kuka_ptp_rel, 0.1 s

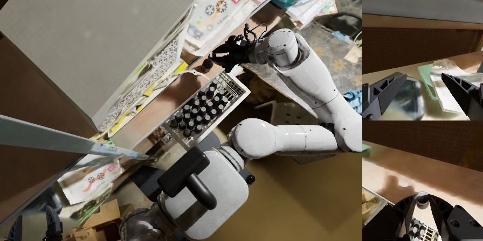R joints -3 42 15 -130 73 44 40, 298 -371 129, 68 34 -65, 45 -89 1, 26. L joints -36 61 -2 -126 -58 41 -61, 255 424 201, 90 -34 -26, -35 -94 -1, 90. Camera 87 -11 858, 15 -13 -98, -66 -76 0

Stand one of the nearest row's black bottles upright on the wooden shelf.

R: GRIP(15.3)
